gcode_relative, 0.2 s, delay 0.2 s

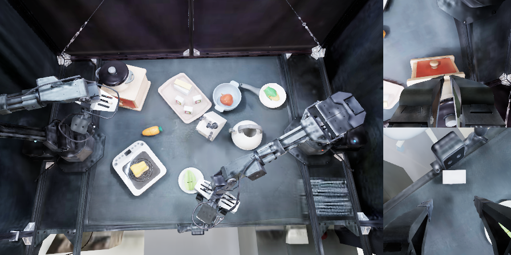R -252 -40 66, -40 25 -88, 54 84 -1, 56. L 110 328 198, 27 14 -95, 27 94 21, 6. Camera -275 18 974, 34 -1 -94, -3 -100 0

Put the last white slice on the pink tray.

T1 G91 G1 X-1.3 Y0.9 Z-1.8 A0.0 B0.0 C0.0 S56.1
T2 G91 G1 X0.0 Y0.0 Z0.0 A0.0 B0.0 C0.0 S5.9
